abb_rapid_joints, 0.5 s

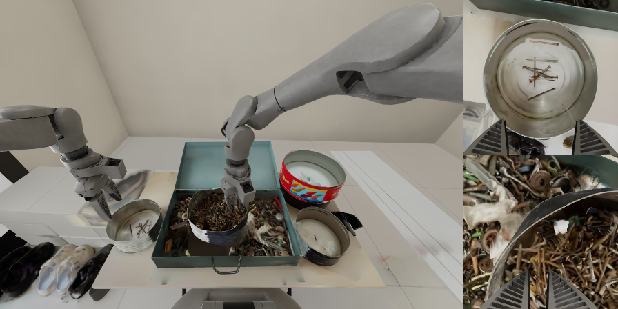R joints 60 -4 -136 -81 -7 41 38, 449 4 115, 0 0 -100, -38 93 0, 20. L joints -67 88 131 -112 -4 33 -74, 419 445 162, 0 0 -100, -99 -17 0, 77. Base. Camera 45 24 682, 80 0 -60, 0 -100 0
T_ROB_R: MoveAbsJ [60.3,-3.8,-136.0,-81.3,-6.6,40.8,38.1], vmax, fine, tool0;
T_ROB_R: g_MoveTo 19.9;
T_ROB_L: MoveAbsJ [-67.0,87.8,131.5,-111.5,-4.4,32.5,-73.7], vmax, fine, tool0;
T_ROB_L: g_MoveTo 77.5;
Set_base [0.0,0.0,0.0];

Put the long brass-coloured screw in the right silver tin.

T_ROB_R: MoveAbsJ [59.7,-3.8,-136.1,-80.9,-7.0,40.6,37.8], vmax, fine, tool0;
T_ROB_R: g_MoveTo 21.3;
T_ROB_L: g_MoveTo 77.8;
